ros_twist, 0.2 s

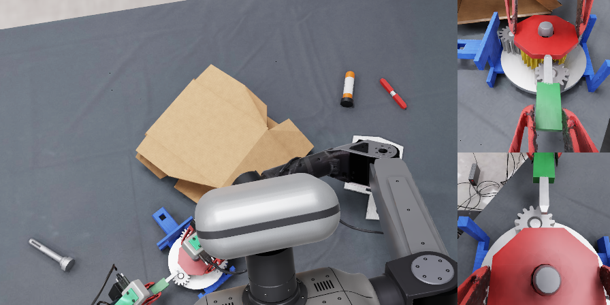R 210 101 72, -33 63 -70, 88 48 2, 82. L 150 212 82, 39 -75 -53, -89 -46 0, 19. Camera -26 80 1287, 36 -8 -93, -22 -98 0

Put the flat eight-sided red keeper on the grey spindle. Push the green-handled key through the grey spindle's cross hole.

right_twist: {linear: {x: 0.000, y: 0.000, z: -0.056}, angular: {x: 0.02, y: -0.02, z: 0.04}}
right_gripper: {position: 0.041}
left_twist: {linear: {x: 0.000, y: 0.000, z: 0.000}, angular: {x: 0.00, y: 0.00, z: 0.00}}
left_gripper: {position: 0.000}
